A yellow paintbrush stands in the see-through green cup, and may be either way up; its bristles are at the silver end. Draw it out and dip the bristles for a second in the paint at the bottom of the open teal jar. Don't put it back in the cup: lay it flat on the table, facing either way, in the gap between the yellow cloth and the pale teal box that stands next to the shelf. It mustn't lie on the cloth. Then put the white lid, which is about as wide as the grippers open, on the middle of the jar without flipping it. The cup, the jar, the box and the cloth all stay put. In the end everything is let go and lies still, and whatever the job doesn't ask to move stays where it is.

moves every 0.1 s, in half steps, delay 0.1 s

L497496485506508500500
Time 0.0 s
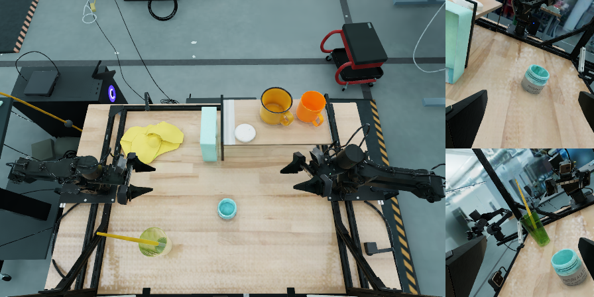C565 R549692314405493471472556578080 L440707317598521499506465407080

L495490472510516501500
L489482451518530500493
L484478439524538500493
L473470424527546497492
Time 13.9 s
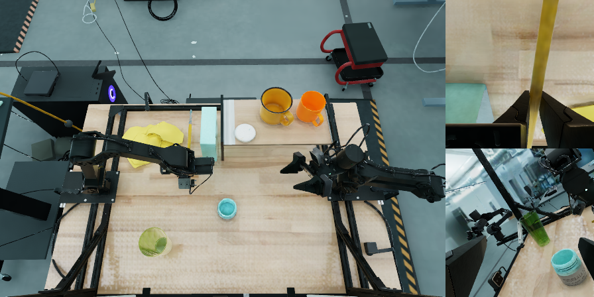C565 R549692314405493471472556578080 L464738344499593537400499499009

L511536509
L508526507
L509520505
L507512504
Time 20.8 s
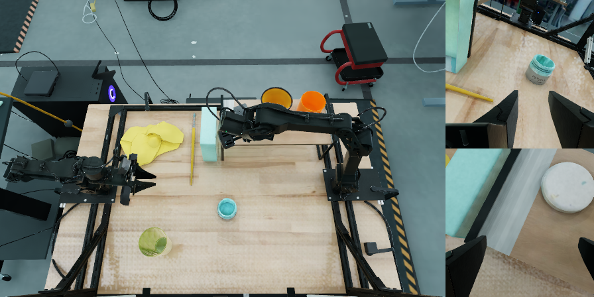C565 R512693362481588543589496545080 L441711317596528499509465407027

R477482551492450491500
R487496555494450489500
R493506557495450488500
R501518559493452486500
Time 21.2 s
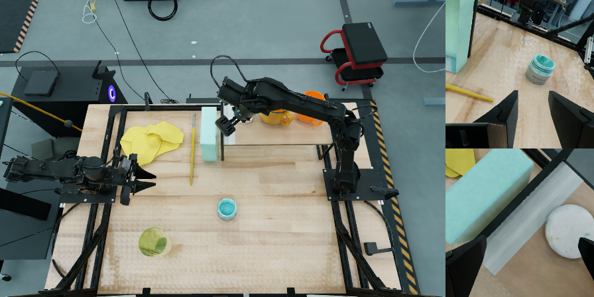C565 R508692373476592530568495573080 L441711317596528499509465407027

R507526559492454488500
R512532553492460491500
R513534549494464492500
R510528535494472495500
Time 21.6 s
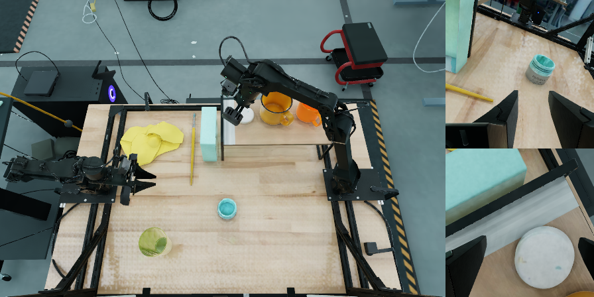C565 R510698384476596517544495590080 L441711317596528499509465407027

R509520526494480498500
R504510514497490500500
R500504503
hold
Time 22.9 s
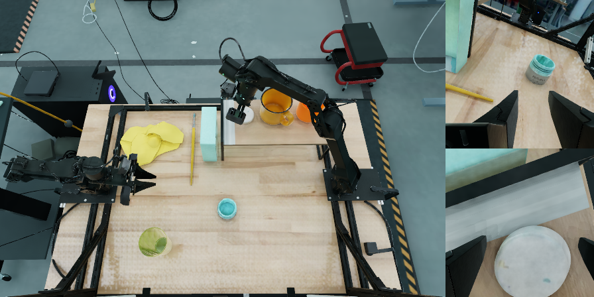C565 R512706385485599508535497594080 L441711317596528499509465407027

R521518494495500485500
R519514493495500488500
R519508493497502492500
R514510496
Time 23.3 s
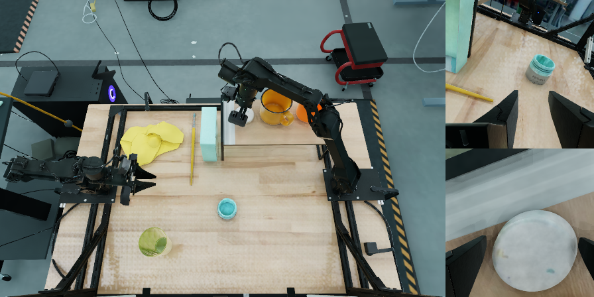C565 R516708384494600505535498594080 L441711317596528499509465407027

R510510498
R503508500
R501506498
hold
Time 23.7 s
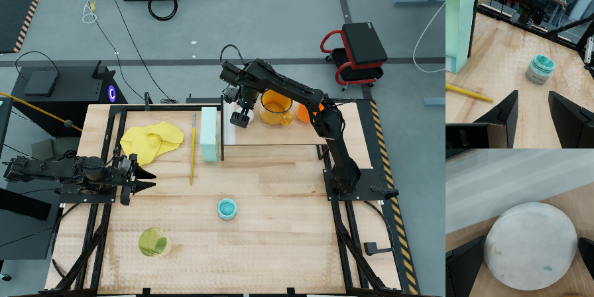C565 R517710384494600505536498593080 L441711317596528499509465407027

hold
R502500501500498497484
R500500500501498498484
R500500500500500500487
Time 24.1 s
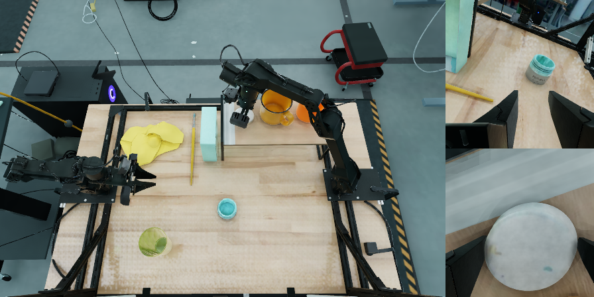C565 R517710384495600505536497593078 L441711317596528499509465407027

R500502500500500500487
R502500501500500500487
R500502500
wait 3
R498494499
R496486499
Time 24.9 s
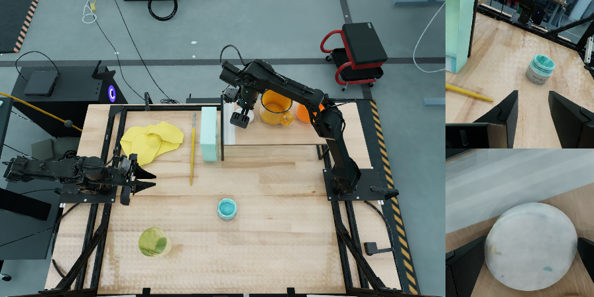C565 R517710384495600505536497593078 L441711317596528499509465407027

R492476491502500504490
R487468481502498507490
R483464459502492507490
R480458443503486508490
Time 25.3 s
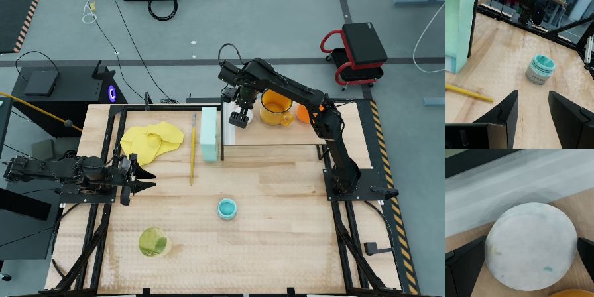C565 R515705380492600506534497594078 L441711317596528499509465407027

R478460415503476508490
R477464398502470510490
R477480383500466506490
R477490377500462503490
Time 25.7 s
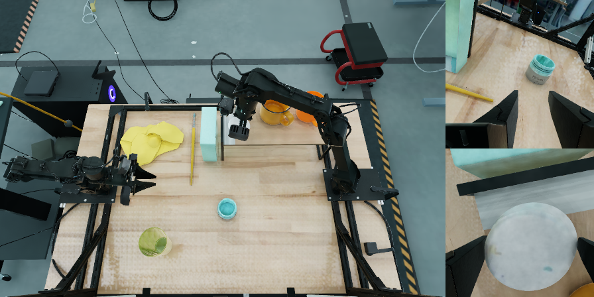C565 R511698361486599505516497599078 L441711317596528499509465407027

R477506374500462500490
R480518374500462500490
R483534376500466497490
R486542376500466494490
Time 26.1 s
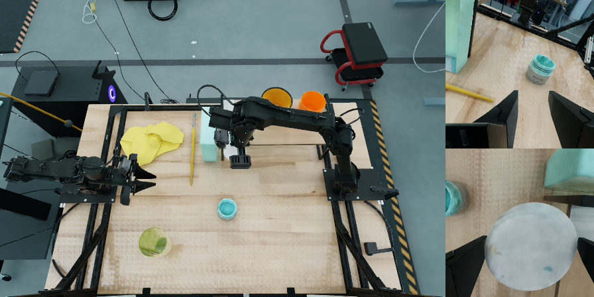C565 R507702335486599501490498599078 L441711317596528499509465407027

R493554383501468493490
R500562387501468493490
R509562404502472494490
R515560418504476495490
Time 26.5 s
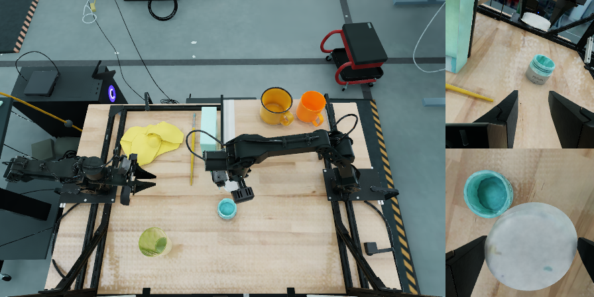C565 R507714312491600499468498595078 L441711317596528499509465407027

R515544446503482497490
R511530462501486498490
R506512484
R502502494
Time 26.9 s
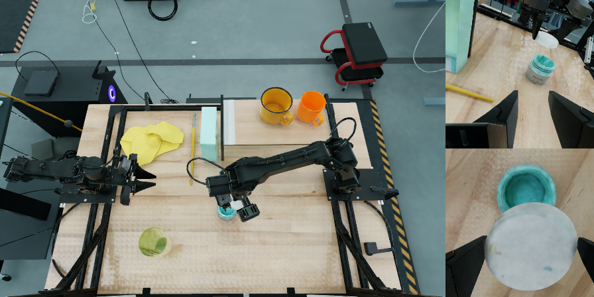C565 R510721304493600500459498591078 L441711317596528499509465407027

hold
hold
hold
hold
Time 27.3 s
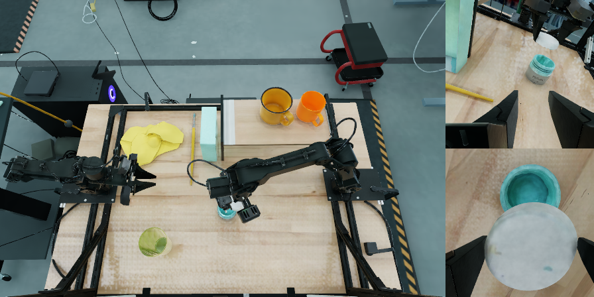C565 R509721304493600500459497591078 L441711317596528499509465407027

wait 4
R494504498
R487508494
R481514491
R474520488
R469520487
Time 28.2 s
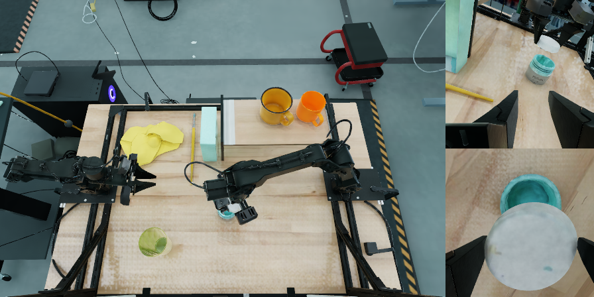C565 R506723302493600500459497591078 L441711317596528499509465407027

R471520488
R478518492
R485518493
R493518496
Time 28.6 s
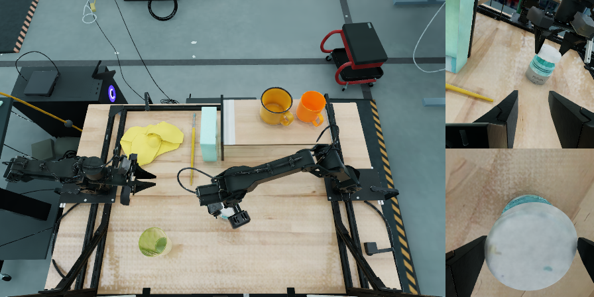C565 R501727300493600499459498591078 L441711317596528499509465407027

R497516497
R497514500
R500512500
R500506500
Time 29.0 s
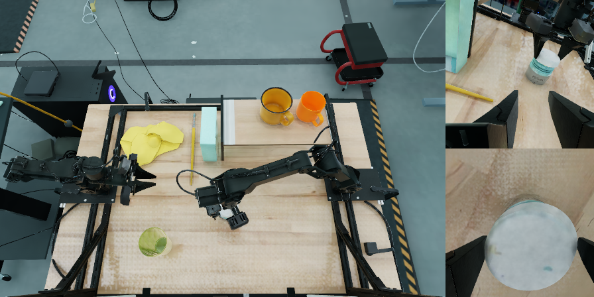C565 R501729300493600499459497591078 L441711317596528499509465407027

hold
hold
hold
hold
R500500500500500500514
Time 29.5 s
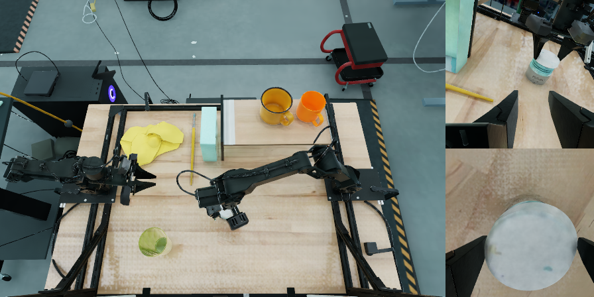C565 R501729300493600500459497591078 L441711317596528499509465407027

hold
hold
hold
hold
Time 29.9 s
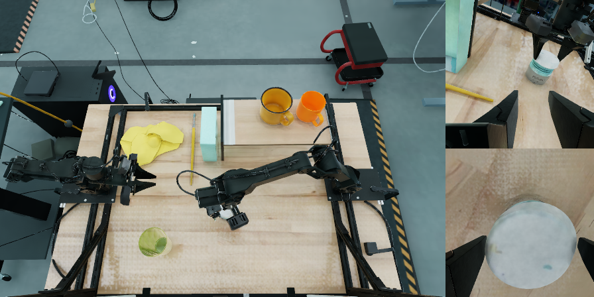C565 R501730300493600500459497591079 L441711317596528499509465407027

hold
R502506501
R503514503
R506518502
R509520505
R515516507
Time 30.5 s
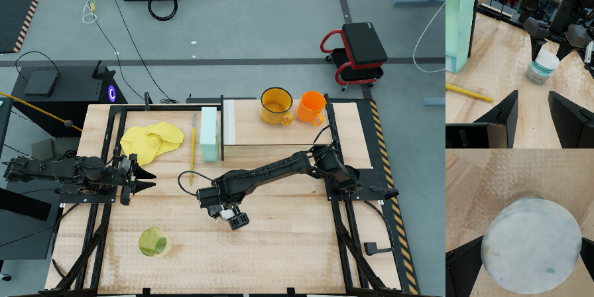C565 R502733301493600500459497591079 L441711317596528499509465407027

R518508510
R521496510
R520486507
R520476507
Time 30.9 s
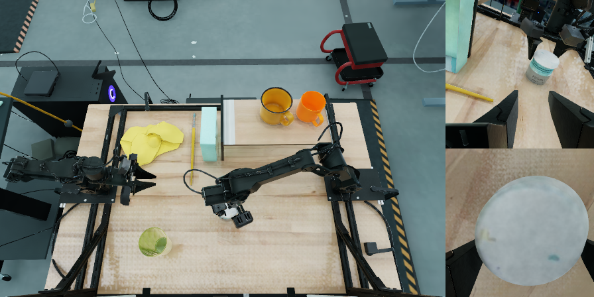C565 R506733303493600500459497591079 L441711317596528499509465407027

R519470509
R522456508
R525444511
R525436511
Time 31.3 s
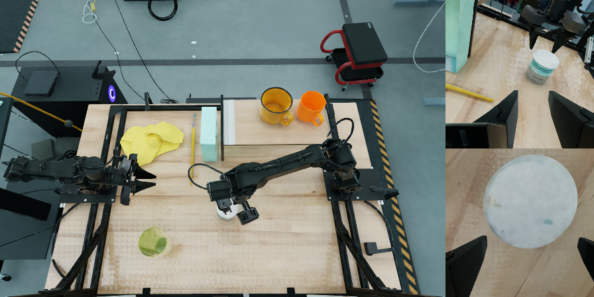C565 R511725305493600500459497591079 L441711317596528499509465407027

R524430512
R521444510
R516458506
R507478504
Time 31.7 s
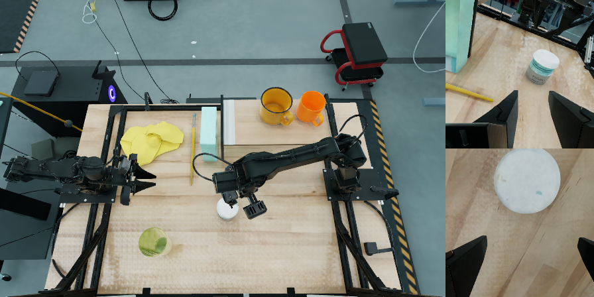C565 R514713306493600500459497591079 L441711317596528499509465407027

R502492501
hold
hold
hold
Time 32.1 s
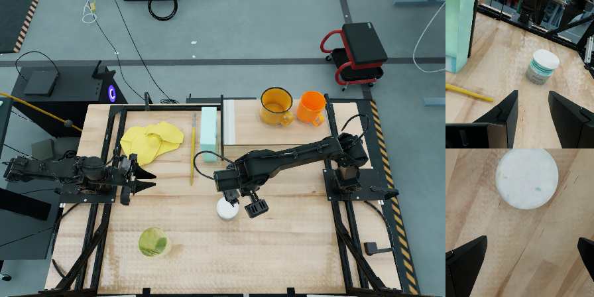C565 R515712307493600500459497591079 L441711317596528499509465407027

hold
hold
hold
hold
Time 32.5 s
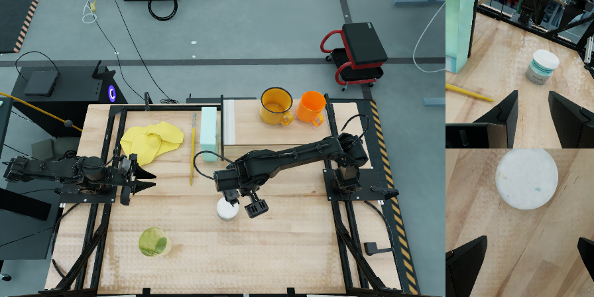C565 R515712307493600500459497591079 L441711317596528499509465407027

hold
hold
hold
hold
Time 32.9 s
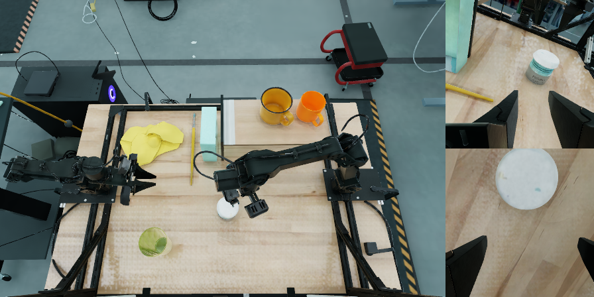C565 R515712307493600500459497591079 L441711317596528499509465407027

hold
hold
hold
hold
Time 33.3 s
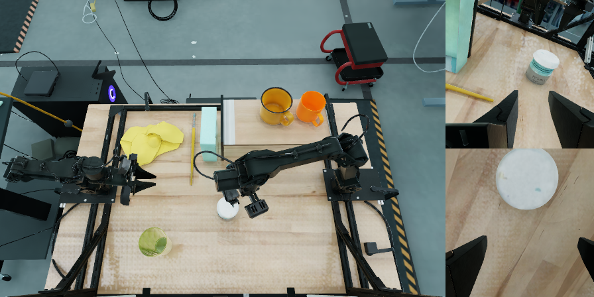C565 R515712307493600500459497591079 L441711317596528499509465407027

done
